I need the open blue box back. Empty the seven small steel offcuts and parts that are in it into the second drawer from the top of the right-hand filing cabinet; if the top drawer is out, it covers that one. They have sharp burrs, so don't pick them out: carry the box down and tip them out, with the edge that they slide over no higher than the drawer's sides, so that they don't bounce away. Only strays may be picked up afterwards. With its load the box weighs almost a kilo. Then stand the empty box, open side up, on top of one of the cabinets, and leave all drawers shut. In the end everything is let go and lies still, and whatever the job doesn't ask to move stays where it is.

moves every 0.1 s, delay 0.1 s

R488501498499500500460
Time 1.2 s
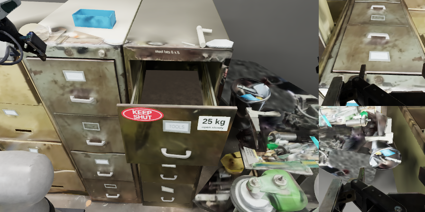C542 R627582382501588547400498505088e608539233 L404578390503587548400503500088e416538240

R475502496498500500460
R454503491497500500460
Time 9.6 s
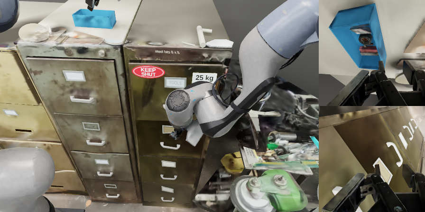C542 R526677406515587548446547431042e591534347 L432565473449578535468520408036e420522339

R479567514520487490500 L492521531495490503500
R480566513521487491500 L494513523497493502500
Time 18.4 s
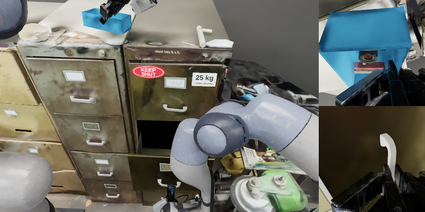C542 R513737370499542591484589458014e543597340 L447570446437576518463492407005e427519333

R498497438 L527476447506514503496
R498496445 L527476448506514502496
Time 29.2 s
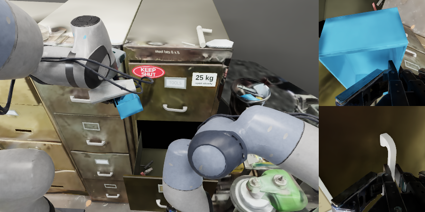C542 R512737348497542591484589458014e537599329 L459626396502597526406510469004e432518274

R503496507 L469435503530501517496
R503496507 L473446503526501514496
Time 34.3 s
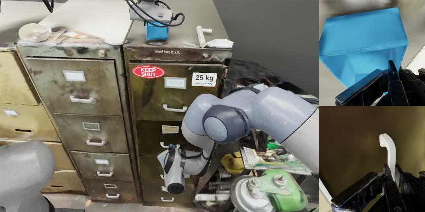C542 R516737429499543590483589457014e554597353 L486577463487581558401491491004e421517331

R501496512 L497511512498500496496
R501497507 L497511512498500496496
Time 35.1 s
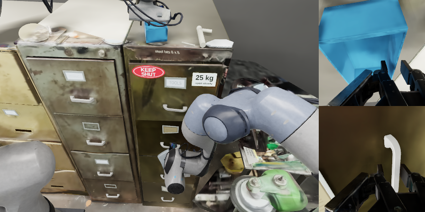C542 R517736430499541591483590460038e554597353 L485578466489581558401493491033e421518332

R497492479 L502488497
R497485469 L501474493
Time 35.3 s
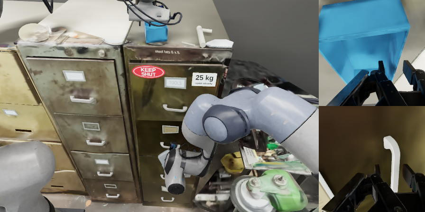C542 R518736429499541591483590460043e554597353 L485578467490581558401494490036e420519333

R495478462 L501466487
R494474457 L496460475497500502500
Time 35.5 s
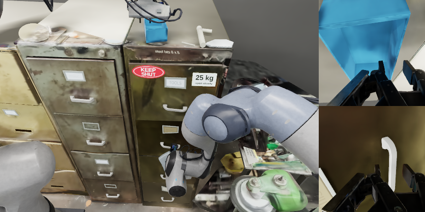C542 R518735426499541591483590460043e553595353 L486575468491581559401495491036e420519333

R496472455 L490456464497500503500
R497473458 L485458458497500504500
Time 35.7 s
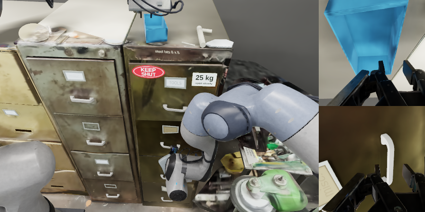C542 R517732420498541591483590460043e552591351 L487569467493581558400497492036e421518332

R498475461 L480462456498499505500
R499482473 L482477463498499506500
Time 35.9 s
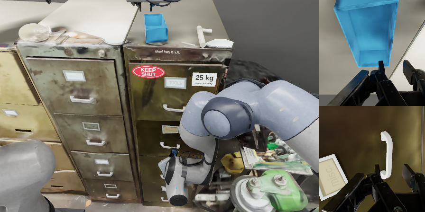C542 R517729414498541591483590459043e551587349 L486562463494581558400499493036e423516326

R499488483 L484493472498498506500
R499493492 L487505479498499505500
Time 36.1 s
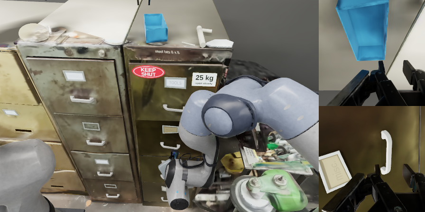C542 R517726410497541591483590459043e550584348 L485556460493581559400497492036e425515321

R498496496 L489511484497499504500
R497498497 L490511487497500503500
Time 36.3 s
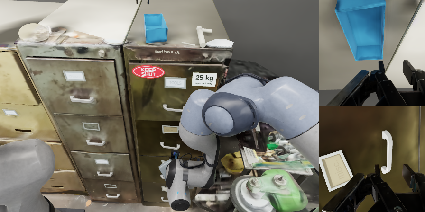C542 R518725410497541591484590459043e550583348 L485555458492580559400496491036e426514319

R497499497 L491508488497500503500
R497499497 L492504489498500502500
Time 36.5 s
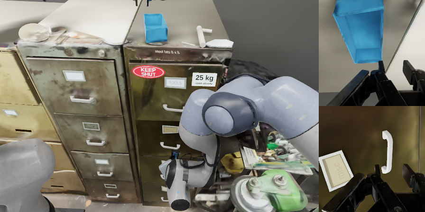C542 R518725410497541591483590459043e550582348 L484557457492581557400495492036e426514318

R497499497 L495500491
R497499498 L498499494
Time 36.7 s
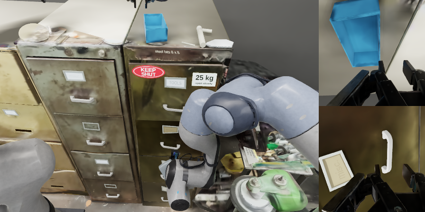C542 R518725409497541591483590459043e550582348 L482558456491582556400495492036e427514317

R498500499 L500499497
hold
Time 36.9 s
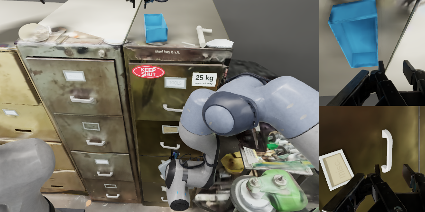C542 R517724409497541591483590459043e550582348 L482558455490582557401493491036e428514315

L502501501
L501501503
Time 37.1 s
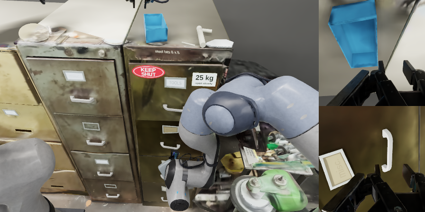C542 R517724409497541591483590459043e550582348 L482558454489582557401493491036e428514314

L502500503
L502500502
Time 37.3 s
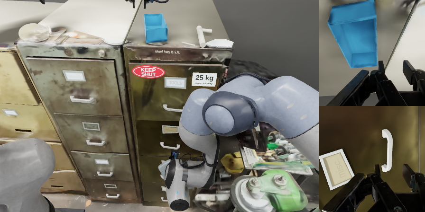C542 R517724409497541591483590459043e550582348 L482558454489582557401493491036e428514314

L503500502
L503500502
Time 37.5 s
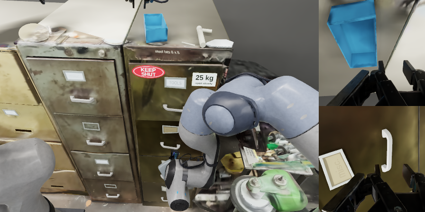C542 R517725409497541591483589459043e550582348 L481558454489582557401493491036e428514314

L503500502
L503500502
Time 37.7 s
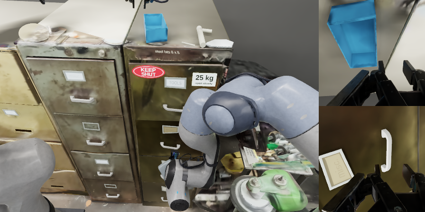C542 R517725409497542591483589459043e550582348 L481558454489582557401493491036e428514314

L503500502
L503500502
L503500502
L503500502
L503500501
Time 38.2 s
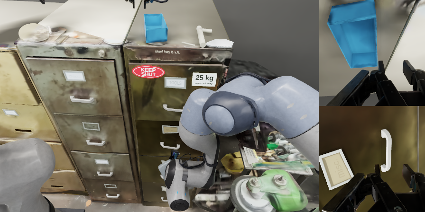C542 R517725409497542591483589459043e550582348 L482558455490582556401493491036e428514314

L502500500
hold
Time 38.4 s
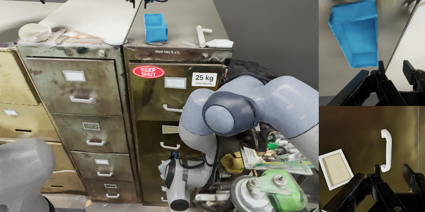C542 R517725409497542591483589459043e550582348 L482558455490582556401494492036e428514315

hold
hold
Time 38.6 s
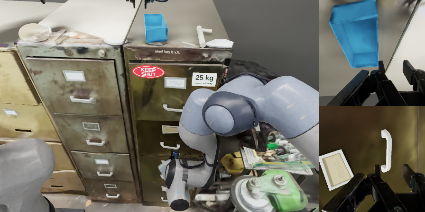C542 R517725409497542591483589459043e550582348 L482558455490582556401494492036e427514315

hold
hold
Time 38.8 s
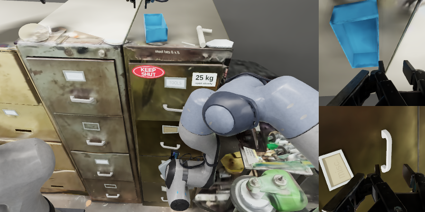C542 R517725409497542591483589459043e550582348 L482558455491582556401494492036e427514315

hold
hold
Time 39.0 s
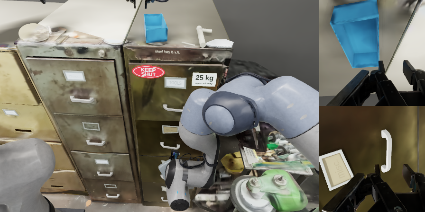C542 R517725409497542591483589459043e550582348 L482558455491582556400494492036e427514315

hold
hold
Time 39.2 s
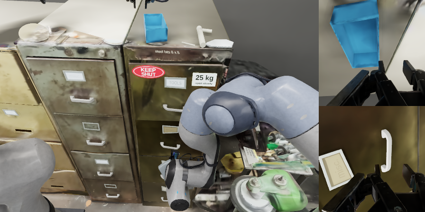C542 R517725409497542591483589459043e550582348 L482558455491582556400494492036e427514315

hold
hold
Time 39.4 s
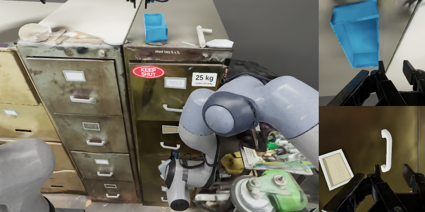C542 R517725409497542591483589459043e550582348 L482558455491582556400494492036e427514315

hold
hold
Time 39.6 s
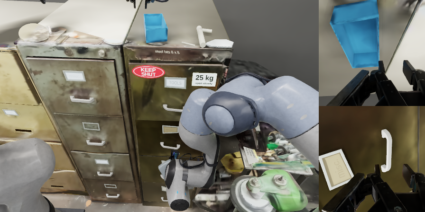C542 R517725409497542591483589459043e550582348 L482558455491582556400494492036e427514315

done
